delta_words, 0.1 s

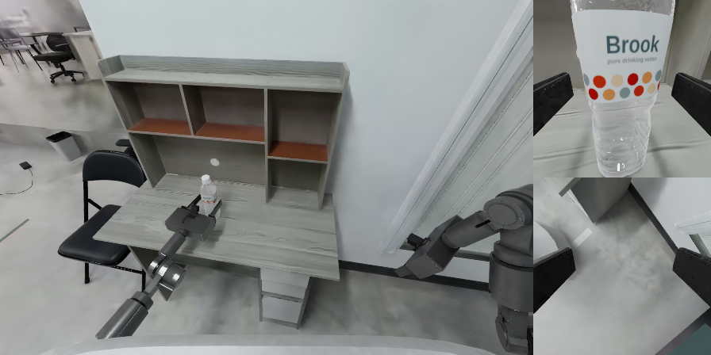R 426 599 342, -2 97 25, 79 -14 60, 94. L -244 659 652, 35 1 94, 94 0 -35, 94. Base. Camera 1096, 0 63 78, 100 0 0

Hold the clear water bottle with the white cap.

R right 0 L right 5 up 3 away 11 tipaway 0 close 7
